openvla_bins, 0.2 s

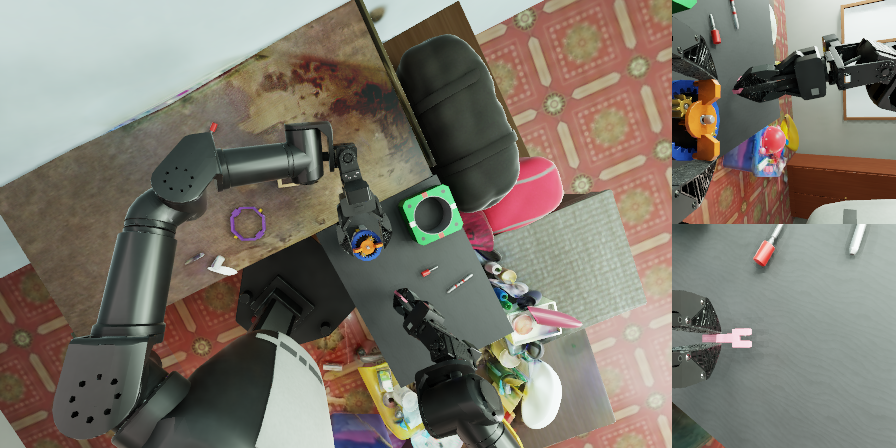R 181 203 801, -21 -24 95, -56 83 8, 8. L 84 71 713, 25 90 35, -97 25 4, 75. Camera 819, 0 11 -99

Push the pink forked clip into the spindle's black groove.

124 124 108 128 127 133 0 128 128 128 128 128 128 92
